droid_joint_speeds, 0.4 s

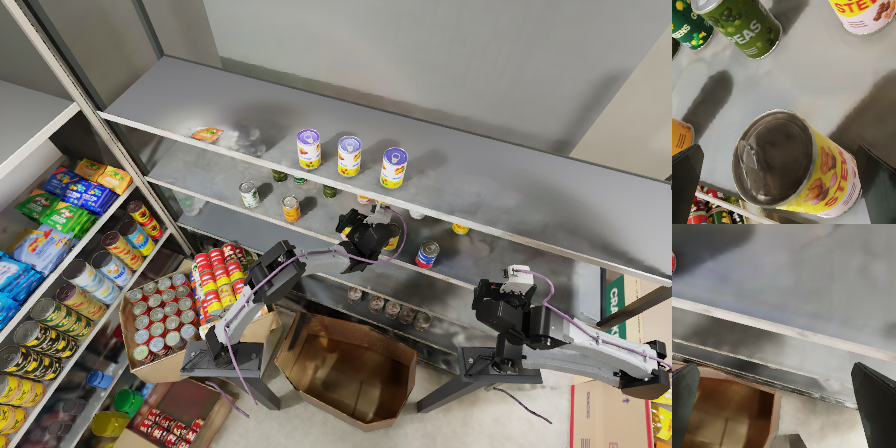R joints 71 28 33 -69 61 60, 156 -357 149, 90 -8 -43, -9 -100 0, 87. L joints -58 131 92 10 -61 6, 414 26 99, 97 11 -23, -3 -85 -52, 87. Camera -242 69 1100, 54 1 -84, 2 -100 0

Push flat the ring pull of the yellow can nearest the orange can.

[0.00, 0.00, 0.00, 0.00, 0.00, 0.00, 0.00, 0.00, 0.00, 0.01, 0.00, 0.00, -0.01, 0.31]
